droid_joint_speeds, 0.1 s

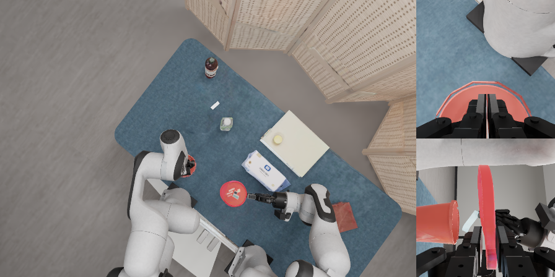R joints 7 18 -5 -146 65 80 60, 261 -4 195, -48 88 3, 2 -2 100, 12. L joints 25 -42 6 -168 -3 102 120, 167 321 198, -32 -31 -90, -70 71 0, 2. Camera 312 287 1433, 4 2 -100, 60 -80 0

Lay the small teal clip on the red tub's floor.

[0.00, 0.00, 0.00, 0.00, 0.00, 0.00, 0.00, 1.00, -0.01, 0.23, 0.01, -0.15, -0.01, 0.38, 0.04, 1.00]
